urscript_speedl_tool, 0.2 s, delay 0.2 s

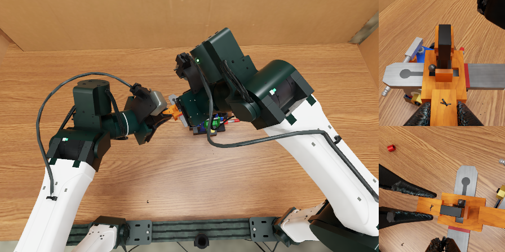R -7 449 227, -51 81 27, 75 27 60, 0. L -59 504 231, 77 48 42, 48 0 -88, 16. Camera 785, 1 93 37, 100 -1 0

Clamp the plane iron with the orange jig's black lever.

speedl(in_tool([0.001, -0.002, -0.001, 0.00, 0.00, 0.00]), a=5) # right
rq_move(255) # right
speedl(in_tool([0.000, 0.000, 0.000, 0.00, 0.00, 0.00]), a=5) # left
rq_move(255) # left
